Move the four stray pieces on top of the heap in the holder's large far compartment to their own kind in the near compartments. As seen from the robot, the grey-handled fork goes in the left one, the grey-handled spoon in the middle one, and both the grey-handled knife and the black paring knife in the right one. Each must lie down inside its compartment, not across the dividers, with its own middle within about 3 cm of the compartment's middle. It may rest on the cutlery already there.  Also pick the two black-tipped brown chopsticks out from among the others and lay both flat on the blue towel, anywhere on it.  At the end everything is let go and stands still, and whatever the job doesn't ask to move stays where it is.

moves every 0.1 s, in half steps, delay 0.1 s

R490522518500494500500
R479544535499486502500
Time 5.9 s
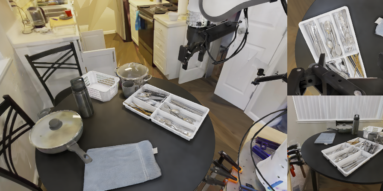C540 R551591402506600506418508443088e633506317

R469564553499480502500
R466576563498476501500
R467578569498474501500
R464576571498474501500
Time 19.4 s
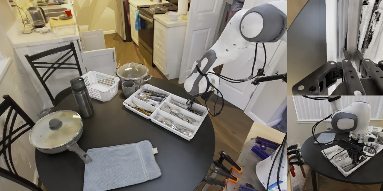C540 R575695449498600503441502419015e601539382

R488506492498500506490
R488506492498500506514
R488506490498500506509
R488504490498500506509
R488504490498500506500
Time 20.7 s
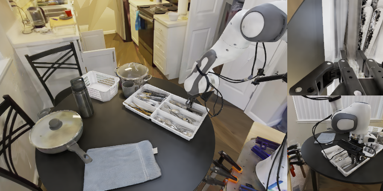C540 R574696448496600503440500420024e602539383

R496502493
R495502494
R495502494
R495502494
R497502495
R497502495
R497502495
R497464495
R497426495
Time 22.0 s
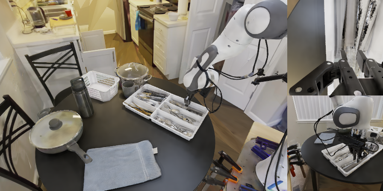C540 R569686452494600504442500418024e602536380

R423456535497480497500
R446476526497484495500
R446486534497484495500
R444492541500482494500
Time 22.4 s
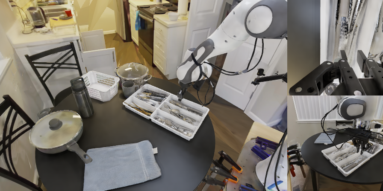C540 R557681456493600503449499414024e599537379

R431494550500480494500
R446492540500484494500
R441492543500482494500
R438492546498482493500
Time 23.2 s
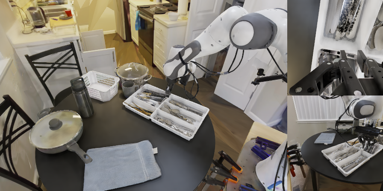C540 R539682466492600502460499408024e593547384

R427490555500480494500
R442488545502484494500
R442492547502484494500
R444496546502482492500
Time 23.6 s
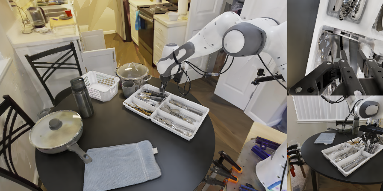C540 R529682472491600501466498406024e590555387

R444494546500482492500
R447494545502484492500
R462492535502488492500
R470496529502490492500
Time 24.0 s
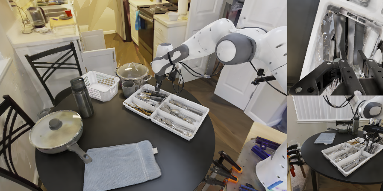C540 R521683477492600501471498404024e587563388

R478498525502492492500
R480498523502494492500
R482496520502494494500
R482496518502494492500
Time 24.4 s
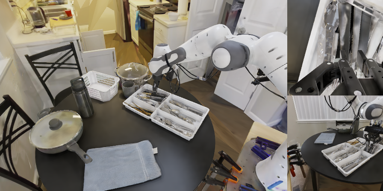C540 R518686479492600500472498404024e586570390

R483494516502494492500
R483492516502494492500
R485492516502496492500
R490488514502496492500
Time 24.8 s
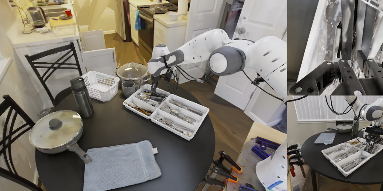C540 R516687480491600500473498404024e585574390

R493484510502496492500
R496482507502496492500
R498480506502496492500
R499478504502496492500
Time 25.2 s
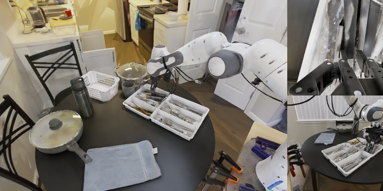C540 R516688481491600500473498404024e585577390

R499478502502496492500
R499480502502496492500
R500486500
R504492499
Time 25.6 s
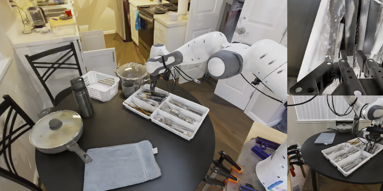C540 R515686481494600501476499403024e584577390

R506498500
R508500500
R506500500
R504500499
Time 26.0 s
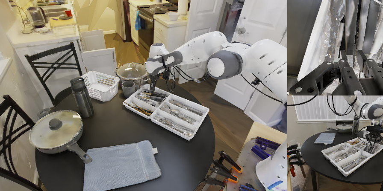C540 R515686482495600501475500403024e584577390

hold
hold
hold
hold
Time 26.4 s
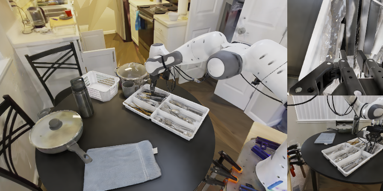C540 R515686481495600501475500403024e584577390

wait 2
R500512500
R497520503
R495522503
R494526505
R494528507
R493528508
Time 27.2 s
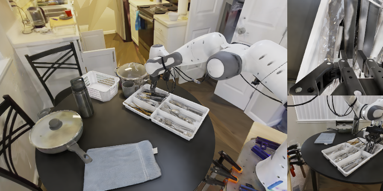C540 R516689480496600500475499403024e584578390

R493522510
R492522512
R490524514
R489524515
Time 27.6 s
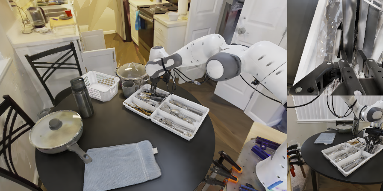C540 R517690480497600499475498403024e584579390

R489520515505500504500
R487516517505500504500
R487514517505500504500
R488514517505500504500
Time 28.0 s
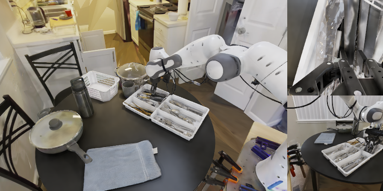C540 R517691480496600499475498403024e583580390

R489514515505500504495
R490514514505500504495
R492514512
R493514508
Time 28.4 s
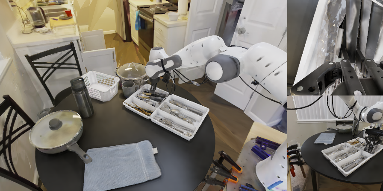C540 R516692481496600500475499403019e583581390

R496506507
R496498505
R497494503
R499492502
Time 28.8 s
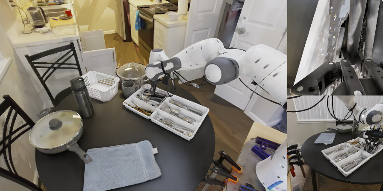C540 R515694482495600502475500403019e583583390

R500494500
R501496498
R503498497
R503498497
R503498497
R503498497
R501498496498500499481
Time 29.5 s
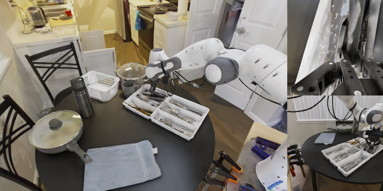C540 R515693482495600502475501403019e583583390

R501498496498500499481
R503498497498500499481
R503498497
R501498496
R501498496
R503498497
R501498496
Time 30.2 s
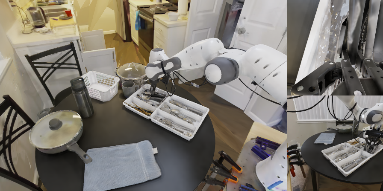C540 R515693482495600502475500403018e583583390

hold
hold
hold
hold
hold
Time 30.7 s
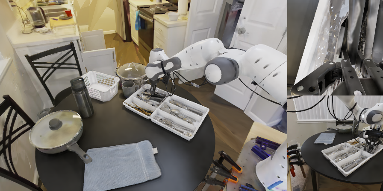C540 R515693482495600501475500403018e583583390

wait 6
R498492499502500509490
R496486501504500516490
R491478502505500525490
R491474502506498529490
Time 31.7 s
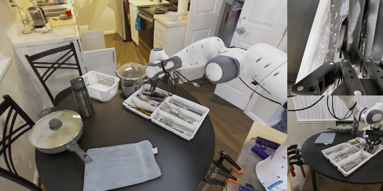C540 R514692482491600503474501404018e584580390

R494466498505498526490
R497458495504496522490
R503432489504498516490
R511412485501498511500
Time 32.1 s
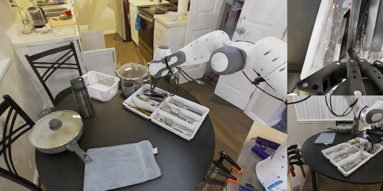C540 R513686484482598505473500404000e588572391

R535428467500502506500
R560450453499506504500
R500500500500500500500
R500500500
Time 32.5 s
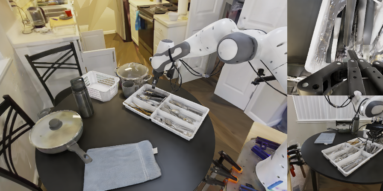C540 R518677480481598505472499404000e590562390

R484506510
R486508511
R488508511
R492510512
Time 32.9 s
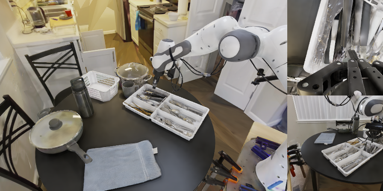C540 R517676480481598505472499404000e591560389

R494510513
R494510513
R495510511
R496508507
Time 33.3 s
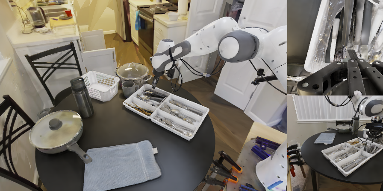C540 R516677481481598505472500404000e590562390

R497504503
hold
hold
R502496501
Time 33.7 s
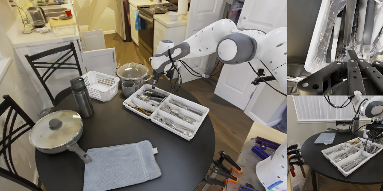C540 R515678482481598506473500404000e590563390

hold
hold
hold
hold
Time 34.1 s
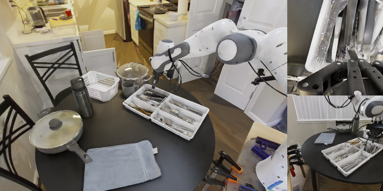C540 R516678482481598506473500404000e590563390

hold
R502510494507504492526
R502520492513508483526
R503528489520512477516
